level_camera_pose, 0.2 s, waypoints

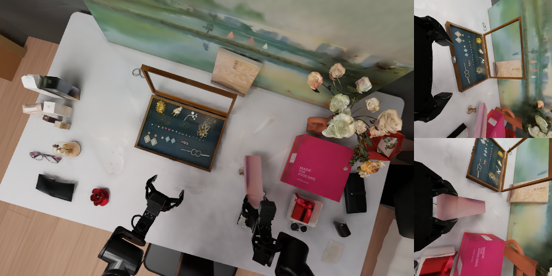R 180 1003 -166, 4 82 57, 99 3 -10, 59. L -140 1005 -98, 39 60 70, 87 3 -50, 107. Camera 1171, 0 100 7, 100 0 0
R545751208504582557599503490059 L465751226539560570587503450107

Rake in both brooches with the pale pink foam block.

R545751208495580560600506500021 L467751226549558566580500440107
